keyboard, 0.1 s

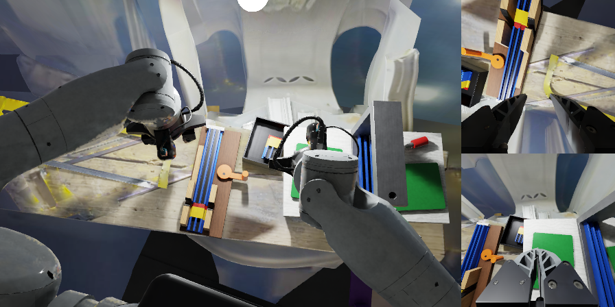R 144 863 247, 4 90 44, 100 0 -9, 0. L -119 911 304, 3 100 -2, -99 3 -10, 41. Camera 992, 0 96 29, 100 0 0

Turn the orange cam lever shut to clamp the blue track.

R> a12 f4 s3 q2 L> a9 f1 w3 q3 z3
